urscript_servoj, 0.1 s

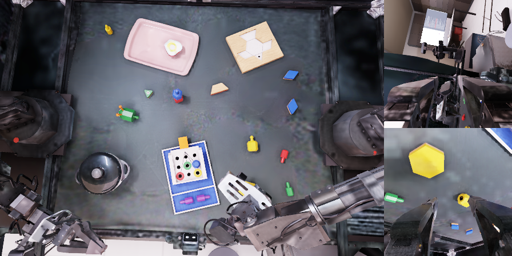R joints 31 16 8 -11 79 -16, -145 -145 84, 28 -12 -95, 62 78 9, 40. L joints -65 -5 61 -42 -61 101, -282 188 201, -49 -87 -5, -14 13 -98, 29. Camera -104 4 708, 15 1 -99, 4 -100 0
servoj([0.5377, 0.2863, 0.1477, -0.1962, 1.3772, -0.2772]) # right
rq_move(106) # right
servoj([-1.1296, -0.0855, 1.0703, -0.7336, -1.0717, 1.7576]) # left
rq_move(149) # left

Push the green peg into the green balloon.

servoj([0.6441, 0.2338, 0.2537, -0.2374, 1.3531, -0.3415]) # right
rq_move(103) # right
rq_move(146) # left
